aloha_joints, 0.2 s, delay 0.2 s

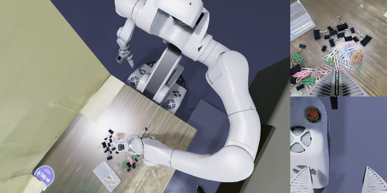R joints -114 -7 12 -117 3 -49 11, -17 -331 -233, 9 0 -100, 1 -100 0, 119. L joints -55 41 129 -111 -110 37 22, 503 78 70, 27 -22 -94, -74 -67 -6, 5. Base. Camera 343 104 1047, -15 -10 -98, -55 83 0
[-0.957, 0.721, 2.248, -1.943, -1.926, 0.641, 0.377, 0.04, -1.989, -0.129, 0.208, -2.046, 0.060, -0.852, 0.195, 0.99, 0.000, 0.000, 0.000]

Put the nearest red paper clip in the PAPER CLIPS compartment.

[-0.963, 0.598, 2.259, -1.636, -1.601, 0.649, 0.017, 0.03, -1.989, -0.129, 0.208, -2.046, 0.060, -0.852, 0.195, 0.99, 0.000, 0.000, 0.000]
